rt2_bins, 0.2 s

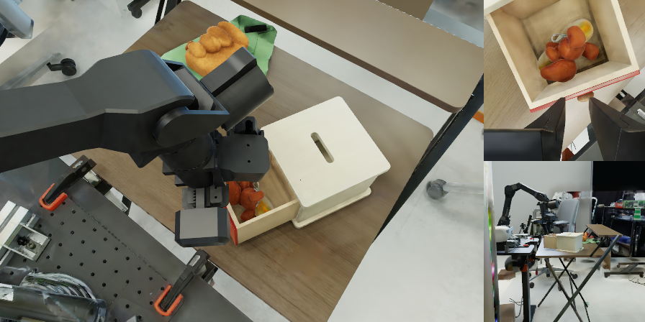R 370 -80 125, 16 -6 -99, -74 -67 -8, 20. Camera 243 -241 610, 34 29 -90, 65 -76 0

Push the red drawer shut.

0 112 132 122 105 112 165 206
